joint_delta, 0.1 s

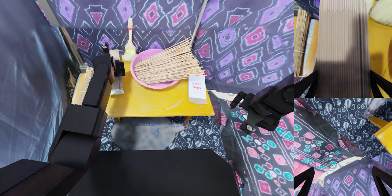R joints -40 64 66 -111 27 77 10, 413 -365 326, 13 -12 -98, 70 71 0, 99. L joints 26 -3 -11 72 5 18 -70, 661 191 296, 46 7 -88, 15 -99 0, 85. Torso joints 300. Base. Camera 218 26 805, 50 -1 -86, -2 -100 0

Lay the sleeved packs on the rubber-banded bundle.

R500500500500500500500501 L500479502505521467501495
